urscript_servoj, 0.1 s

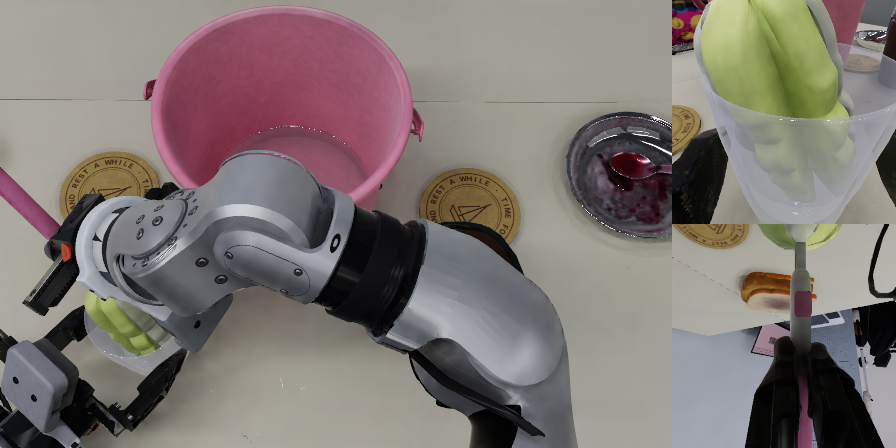R joints -97 -19 50 11 -76 -63 26, 291 140 200, 31 66 -68, -90 44 1, 2. L joints 13 29 -3 -19 -23 0 -29, 268 111 72, 79 -60 -10, -60 -80 2, 75. Camera 82 -59 693, 42 2 -91, 4 -100 0
servoj([-1.6933, -0.3316, 0.8742, 0.1951, -1.3208, -1.0969, 0.4581]) # right
rq_move(248) # right
servoj([0.2236, 0.5007, -0.0494, -0.3354, -0.4029, -0.0030, -0.5095]) # left
rq_move(25) # left

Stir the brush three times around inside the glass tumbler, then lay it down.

servoj([-1.4996, -0.5192, 0.8047, 0.0516, -1.4084, -1.0065, 0.2762]) # right
rq_move(255) # right
servoj([0.2173, 0.4977, -0.0486, -0.3294, -0.3995, -0.0172, -0.5153]) # left
rq_move(149) # left
